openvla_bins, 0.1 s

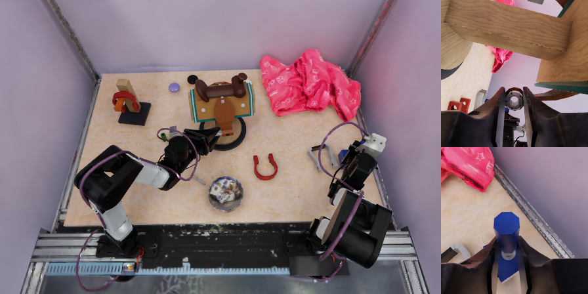R 473 10 951, 50 -65 57, 86 42 -27, 22. L -16 -53 975, 50 -66 57, -10 -69 -72, 19. Camera 951, -3 -49 -87

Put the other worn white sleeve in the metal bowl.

128 130 132 129 129 128 24 128 128 128 128 128 128 22
